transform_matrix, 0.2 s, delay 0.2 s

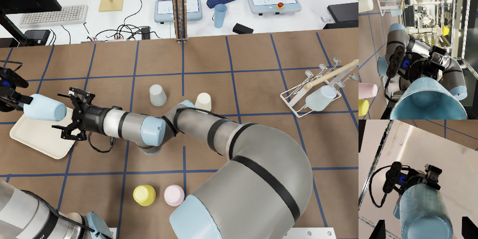R 448 359 307, 26 97 0, -87 24 -42, 88. L 458 406 307, -26 -97 0, -1 0 100, 77. Camera 181 -22 795, 42 4 -91, -2 -100 -5
right matrix: 0.410 -0.874 0.259 0.448 -0.107 0.236 0.966 0.359 -0.906 -0.424 0.003 0.307; gripper: 0.088
left matrix: 0.966 -0.007 -0.259 0.458 -0.259 -0.001 -0.966 0.406 0.007 1.000 -0.002 0.307; gripper: 0.077

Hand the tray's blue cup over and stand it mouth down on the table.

right matrix: 0.408 -0.875 0.260 0.449 -0.109 0.236 0.966 0.365 -0.906 -0.422 0.001 0.306; gripper: 0.046
left matrix: 0.966 -0.006 -0.258 0.458 -0.258 -0.001 -0.966 0.403 0.006 1.000 -0.002 0.306; gripper: 0.037
